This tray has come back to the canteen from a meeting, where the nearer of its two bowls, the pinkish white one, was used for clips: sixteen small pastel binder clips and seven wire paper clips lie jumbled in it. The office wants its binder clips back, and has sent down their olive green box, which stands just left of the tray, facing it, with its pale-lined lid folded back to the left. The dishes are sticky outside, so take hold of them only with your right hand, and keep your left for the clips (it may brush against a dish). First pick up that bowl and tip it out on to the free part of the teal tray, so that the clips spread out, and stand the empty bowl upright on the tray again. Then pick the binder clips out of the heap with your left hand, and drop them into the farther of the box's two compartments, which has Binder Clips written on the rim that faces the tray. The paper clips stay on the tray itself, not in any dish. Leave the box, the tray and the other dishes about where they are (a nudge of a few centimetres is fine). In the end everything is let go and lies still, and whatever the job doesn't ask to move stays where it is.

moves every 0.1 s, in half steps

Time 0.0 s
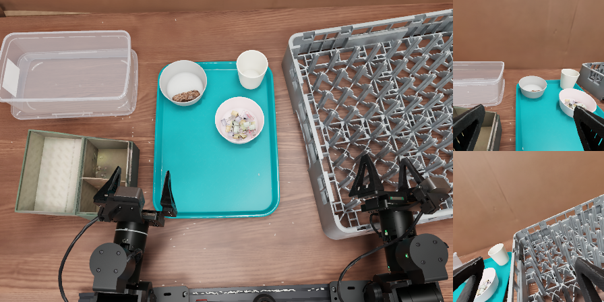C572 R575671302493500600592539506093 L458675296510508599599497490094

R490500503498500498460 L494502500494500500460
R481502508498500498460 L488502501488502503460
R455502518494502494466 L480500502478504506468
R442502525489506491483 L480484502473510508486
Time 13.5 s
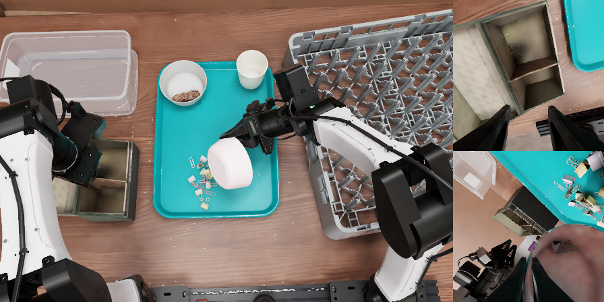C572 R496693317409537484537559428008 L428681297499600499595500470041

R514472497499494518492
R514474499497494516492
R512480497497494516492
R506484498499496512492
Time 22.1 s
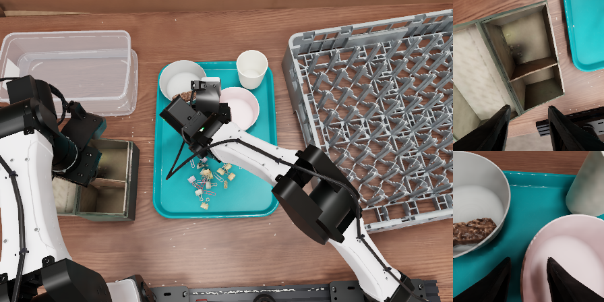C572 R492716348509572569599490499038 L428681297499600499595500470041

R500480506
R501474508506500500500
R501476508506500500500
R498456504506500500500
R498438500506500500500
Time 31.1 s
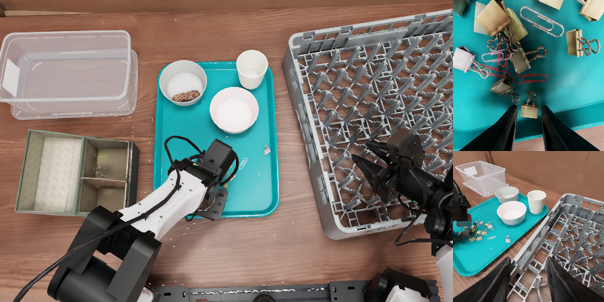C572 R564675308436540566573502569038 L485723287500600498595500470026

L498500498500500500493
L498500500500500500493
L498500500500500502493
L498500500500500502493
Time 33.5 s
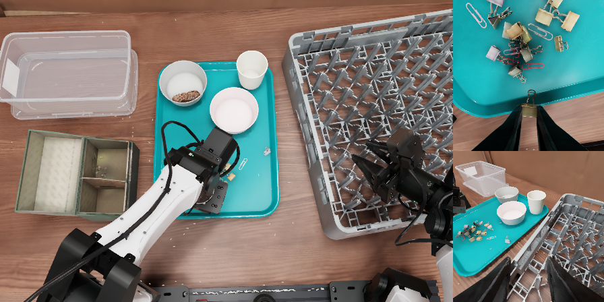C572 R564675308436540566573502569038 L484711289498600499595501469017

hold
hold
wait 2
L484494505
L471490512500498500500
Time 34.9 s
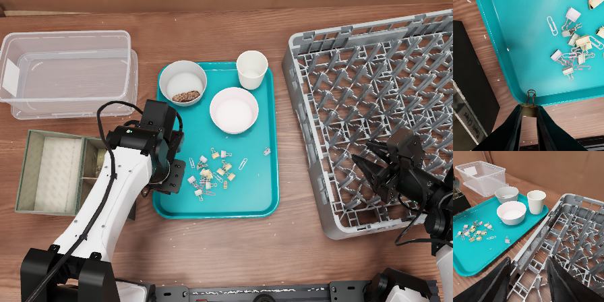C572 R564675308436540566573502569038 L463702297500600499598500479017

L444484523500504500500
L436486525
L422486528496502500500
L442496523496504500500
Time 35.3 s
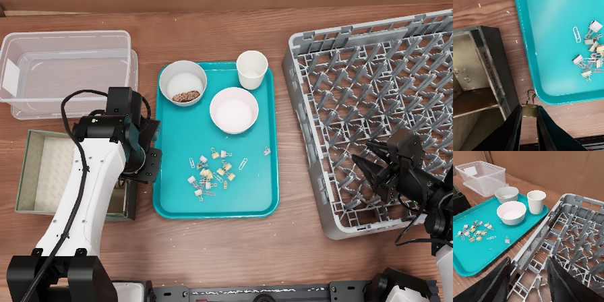C572 R564675308436540566573502569038 L452697301500600501598501482017

L441506521494506500500
L436508523494504500500
L426508526494502500500
L439510521494504498500
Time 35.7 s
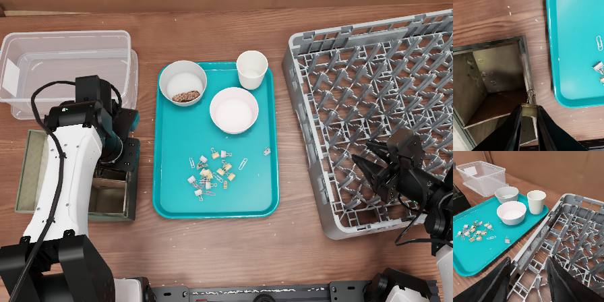C572 R564675308436540566573502569038 L441695306499600501599501484017

L453524516494506498500
L465534511494506498500
L470540506492504499500
L473536508494504498500
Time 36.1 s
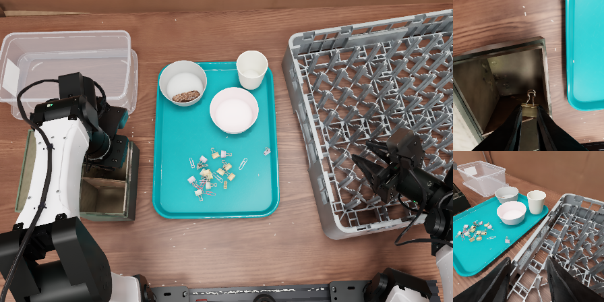C572 R564675308436540566573502569038 L435698307499600500599501484017

L477532508494504498500
L479530508
L481528510
L483528507
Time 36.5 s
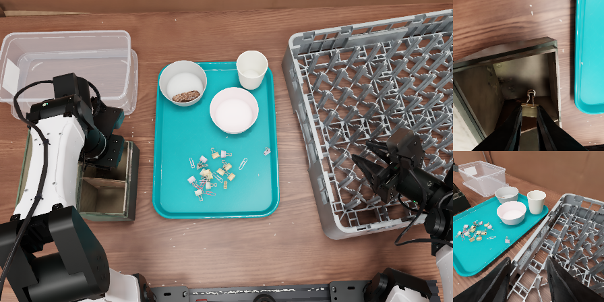C572 R564675308436540566573502569038 L433700308500600499599500483017

L483528507
L483526507
L486522505
L490520505
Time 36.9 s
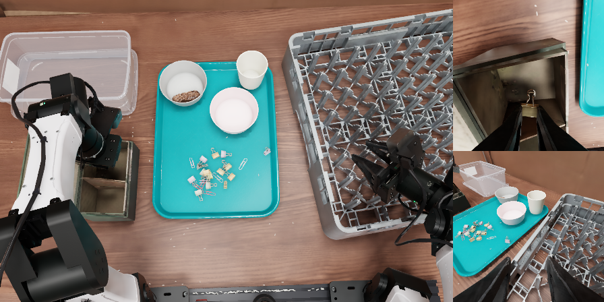C572 R564675308436540566573502569038 L431701309500600499599500483017

L492518503
L494518502
L494518502
L494518502
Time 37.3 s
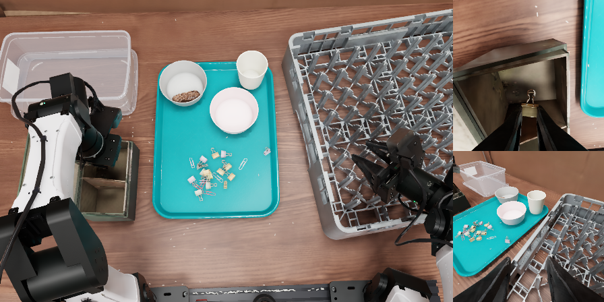C572 R564675308436540566573502569038 L431702309500600498598500483017

L496516500
L496508500
hold
hold
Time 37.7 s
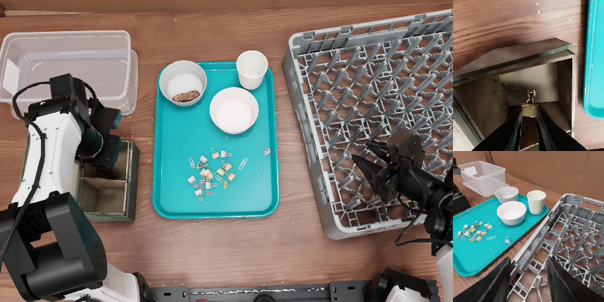C572 R564675308436540566573502569038 L430704309500600497598499482017

hold
hold
L500500500500498500514
L500500500500498500508
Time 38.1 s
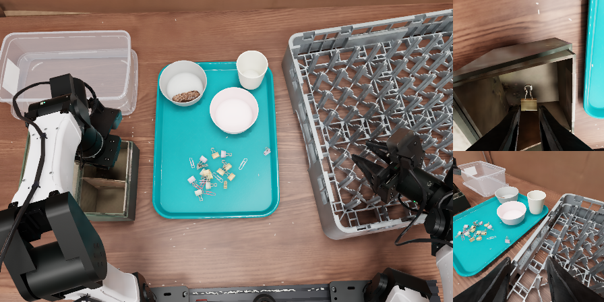C572 R564675308436540566573502569038 L430704309500600497598499482025

hold
hold
hold
hold
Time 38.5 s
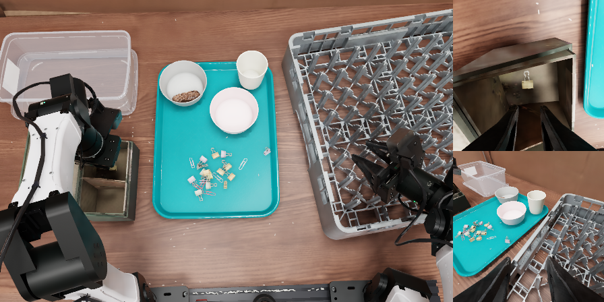C572 R564675308436540566573502569038 L430704309500600497598499482025

hold
L506480500
L512462499
L542460495502496500500
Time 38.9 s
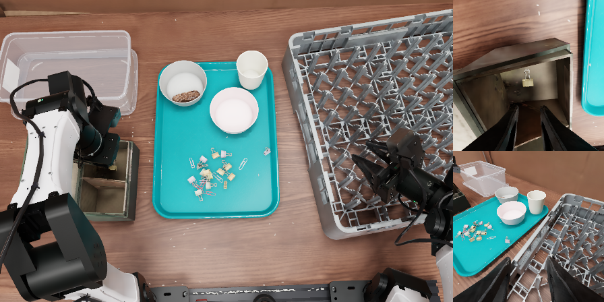C572 R564675308436540566573502569039 L430702309500600497599499483025

L567468491504496502500
L591470487504496502500
L567478481
L566496471498492500500
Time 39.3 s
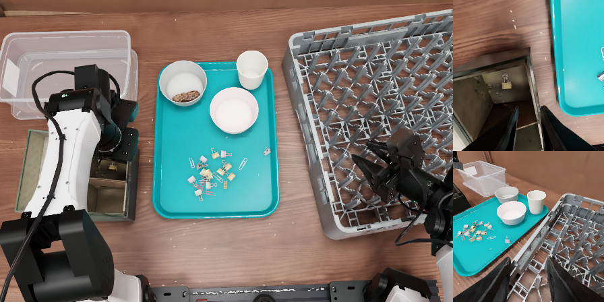C572 R564675308436540566573502569039 L441697311499600500599501483025

L573510464496490498500
L591512461496492498500
L568506471498492500500
L566506473500490500500
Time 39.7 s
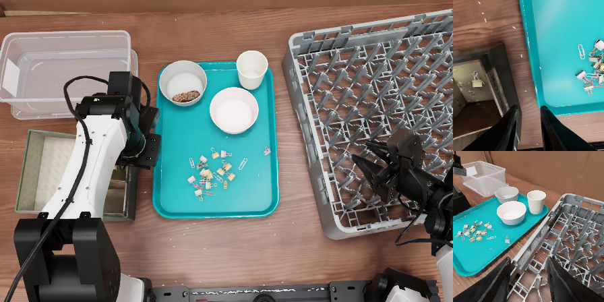C572 R564675308436540566573502569039 L453700308500600498599500485025

L572510472500490500500
L588514467500490500500
L564510471500490500500
L562510469498488500500
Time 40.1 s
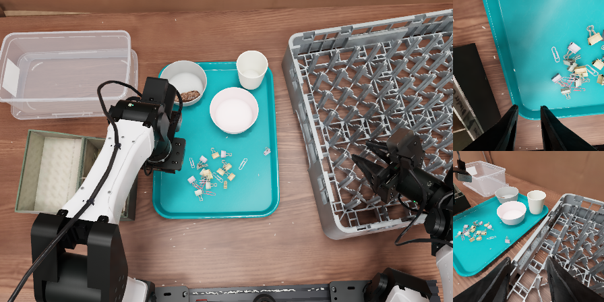C572 R564675308436540566573502569039 L465702306500600498599500487025

L568512469500488502500
L584516467498490502500
L560516467496492502500
L556520469496490502500
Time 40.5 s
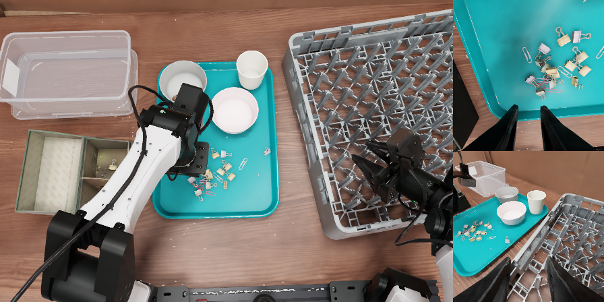C572 R564675308436540566573502569039 L477702305501600500599499490025

L562526471496490502500
L576530466494490504500
L578532466492490505500
L580530470494488504500
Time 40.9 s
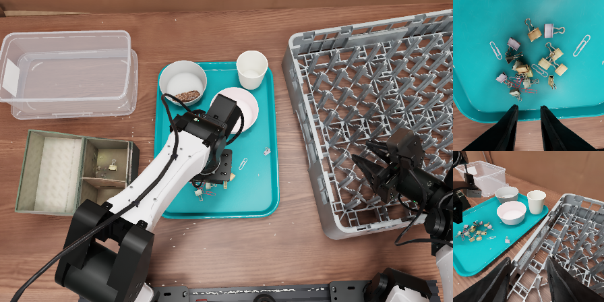C572 R564675308436540566573502569039 L489707301500600498600500492025

L555518482498490502500
L539520491502490500500
L530530496502492500500
L523546490
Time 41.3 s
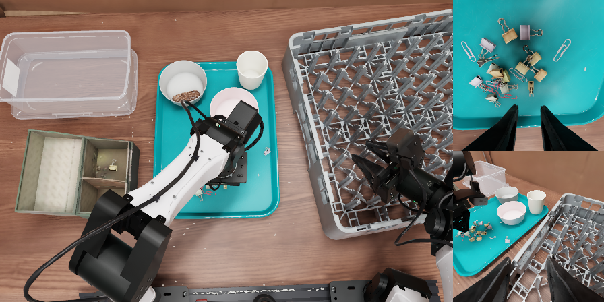C572 R564675308436540566573502569039 L497710302502600500600498496025

L511554481494498504500
L496542476494498506500
L490542471493500507500
L492540473494500506500
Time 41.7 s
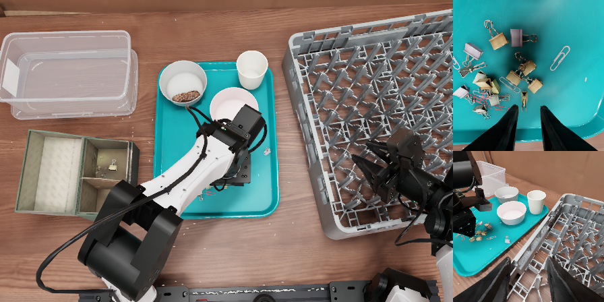C572 R564675308436540566573502569039 L498715303502600501600498497025

L492542473493502507500
L490536471493502507500
L490532471493502507500
L490530473494502506500
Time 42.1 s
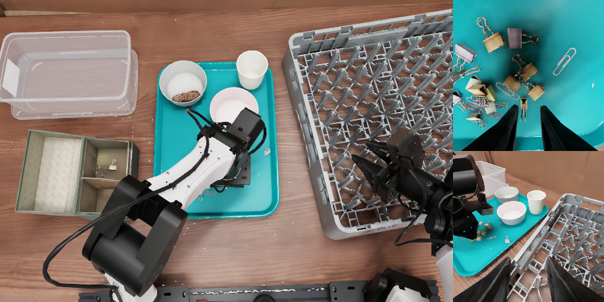C572 R564675308436540566573502569039 L498719302502600500600498498025

L488532473494502506500
L486532473493502507500
L486532473493502507500
L486526475493502507500
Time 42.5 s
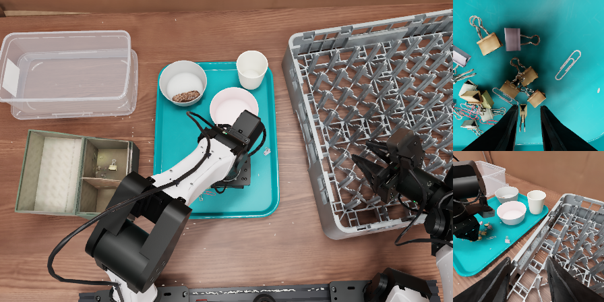C572 R564675308436540566573502569039 L498722302502600500600498498025

L486522473493502507500
L486518475494502506500
L488516475494502506500
L486516475494502506500
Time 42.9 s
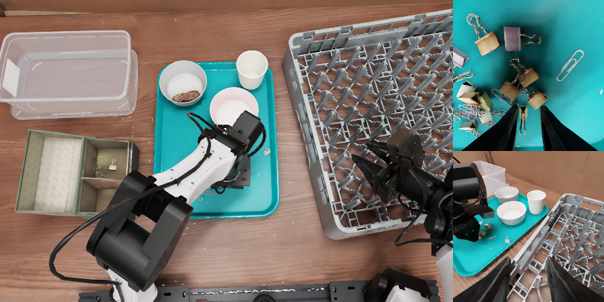C572 R564675308436540566573502569039 L498722302502600500600498498025

L486516475494502506500
L490512481496502504500
L495506488
L500502496
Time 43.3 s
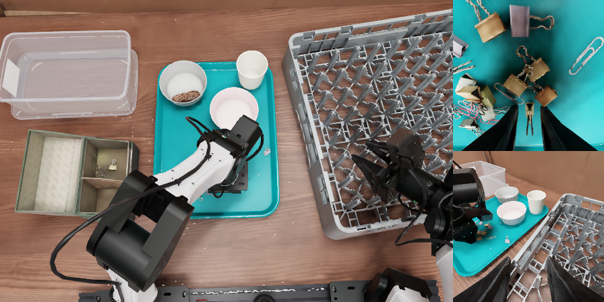C572 R564675308436540566573502569039 L497724300500600498600500498025

hold
hold
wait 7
L500500496500502502495
L500500496500502502495
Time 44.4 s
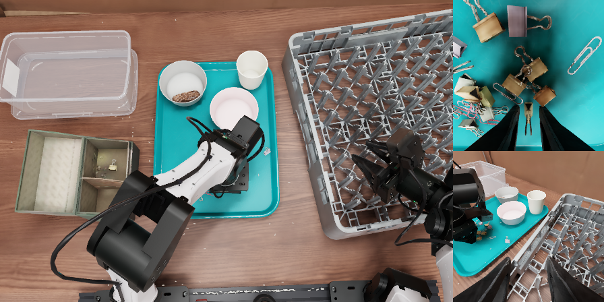C572 R564675308436540566573502569039 L497724300500600498600500497022

L498500496500502502493
L496500496498500502493
L496500498498500502493
L496500498498500502494
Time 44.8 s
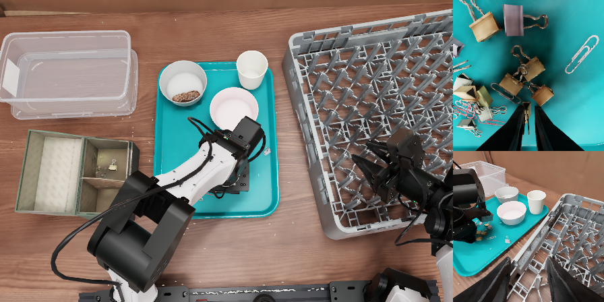C572 R564675308436540566573502569039 L497724300500600498600500497012

L496500500500500500495
L498500500500500500495
L498500500500500500495
L498500500500500500495
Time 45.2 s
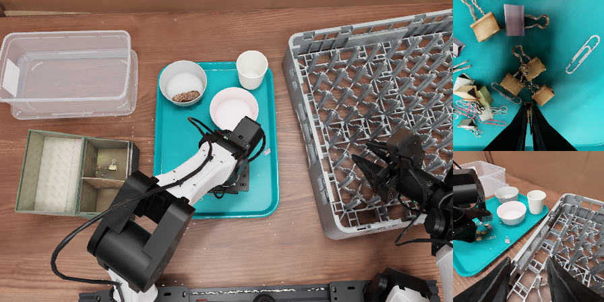C572 R564675308436540566573502569039 L497724300500600498600500497008

L498500500500500500495
L498500500500500500495
L500484504500500500507
L505466508
L507448509
L518432527507500493500
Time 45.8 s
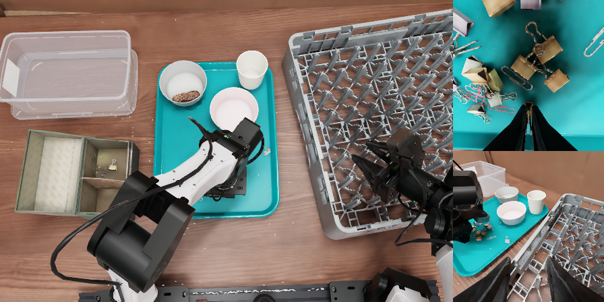C572 R564675308436540566573502569039 L495722296495600492600505496008

L525420536513500489500
L525412536515500489500
L527428534515500489500
L525446532515500489500
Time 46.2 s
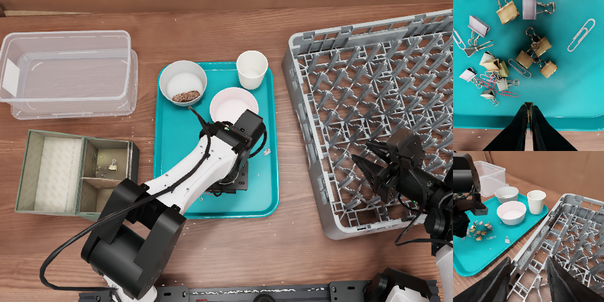C572 R564675308436540566573502569039 L495715297495600492600505496008

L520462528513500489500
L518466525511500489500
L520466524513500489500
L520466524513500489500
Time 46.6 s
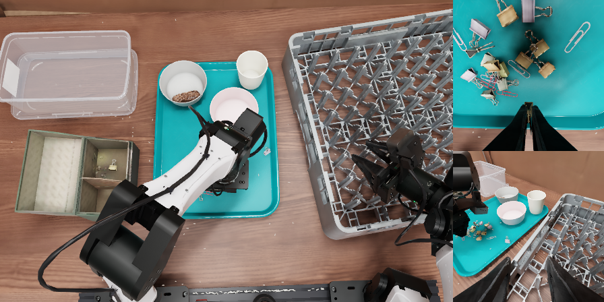C572 R564675308436540566573502569039 L496714298496600494600504496008

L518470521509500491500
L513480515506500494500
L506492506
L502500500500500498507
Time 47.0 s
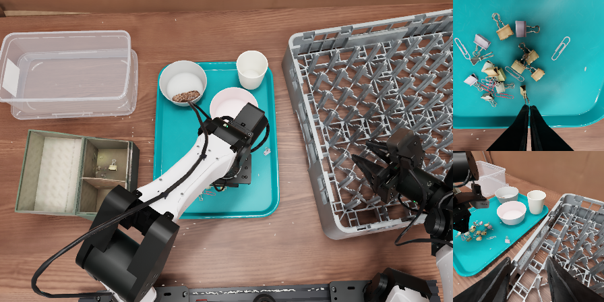C572 R564675308436540566573502569039 L497711301499600498600501496004

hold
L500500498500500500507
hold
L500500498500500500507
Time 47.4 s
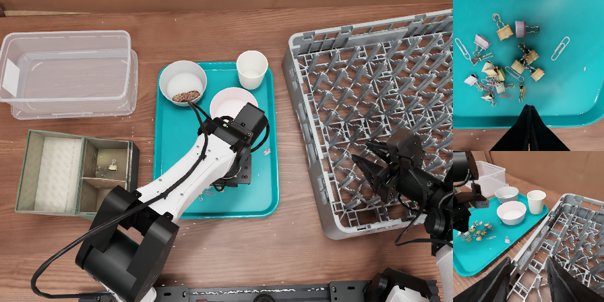C572 R564675308436540566573502569039 L498710301499600498600501496001

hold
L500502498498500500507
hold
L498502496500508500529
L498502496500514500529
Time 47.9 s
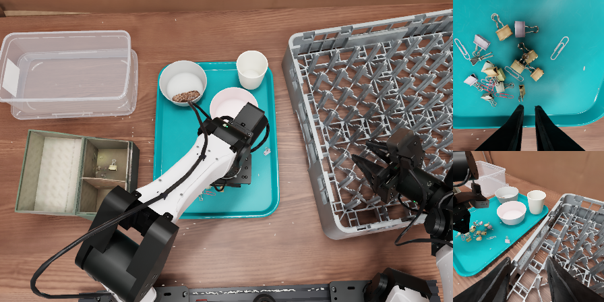C572 R564675308436540566573502569039 L498710301499600498600501495022

L493502491498528502515
L491504489498540502500
L487508485498548502500
L485510483498554502500
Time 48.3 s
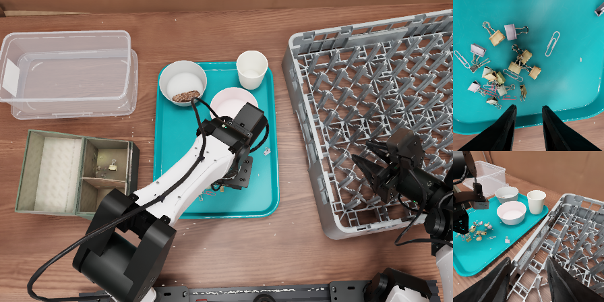C572 R564675308436540566573502569039 L497709300500600499597500477029

L484514481496556502500
L487516483498556502500
L487516485498556502500
L487516485498556502500
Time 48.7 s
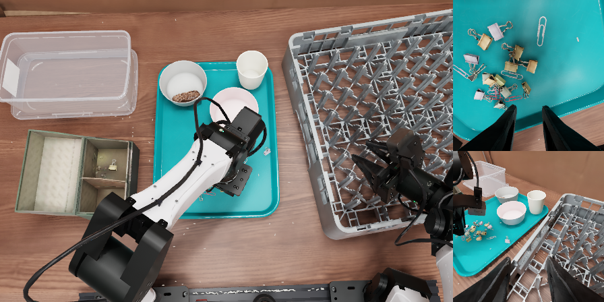C572 R564675308436540566573502569039 L497710299499600499588500452029

L487516487498556502500
L487518487498556502500
L487518487498556502500
L487518489498556502500
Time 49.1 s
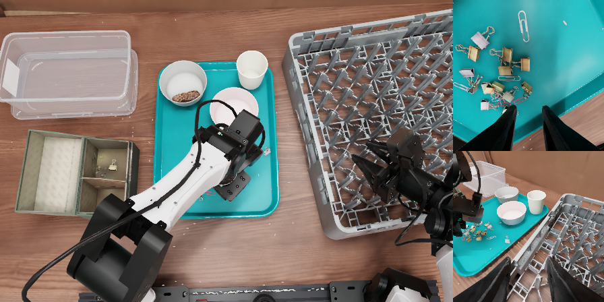C572 R564675308436540566573502569039 L496711298499600500571500430029

L487518489498556504500
L489518491498556504500
L489518491498556502500
L489520493498556502500
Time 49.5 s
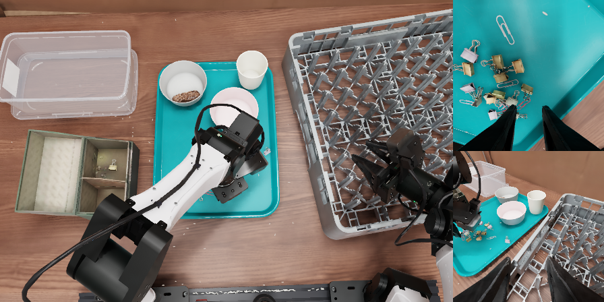C572 R564675308436540566573502569039 L496712298500600500550500413029

L487522491496556504500
L487522491496556504500
L487524491496556504500
L487528491496556504500
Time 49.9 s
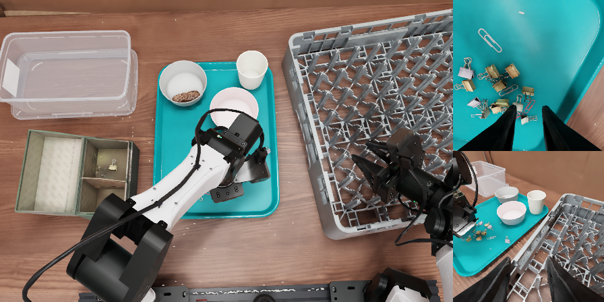C572 R564675308436540566573502569039 L497713298500600501524501403029

L487540491496542504500
L487548489494530504500
L485550485493518507500
L483550483491510507500
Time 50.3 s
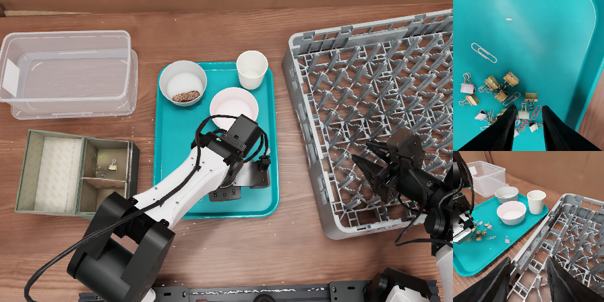C572 R564675308436540566573502569039 L497715298502600503509503400029

L483552483491506507500
L483550483491502507500
L485550483491500509500
L485544483491500509500
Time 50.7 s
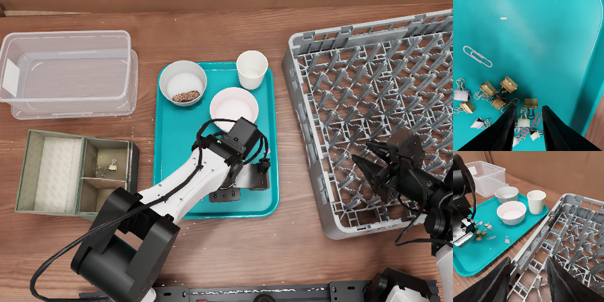C572 R564675308436540566573502569039 L497718298502600503507503400029

L485542485491500509500
L487540489491500507500
L487538489491500507500
L487534487491500507500
